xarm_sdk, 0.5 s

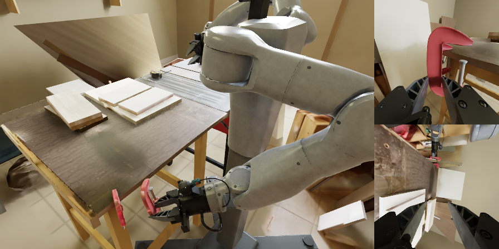R 367 -80 214, -12 94 -32, -10 31 95, 43. L 45 415 -35, 64 72 -29, 75 -66 2, 24. Camera -249 600 475, 56 -61 -55, -74 -68 0
right.set_servo_cartesian([366.8, -80.0, 213.9, 108.5, 3.4, -171.4])
right.set_gripper_position(444)
left.set_servo_cartesian([45.4, 415.2, -34.6, 176.7, -73.2, 51.8])
left.set_gripper_position(250)

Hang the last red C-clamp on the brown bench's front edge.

right.set_servo_cartesian([366.6, -79.9, 213.3, 108.9, 3.3, -171.3])
right.set_gripper_position(455)
left.set_servo_cartesian([44.9, 437.5, -49.1, 200.6, -79.7, 39.9])
left.set_gripper_position(0)
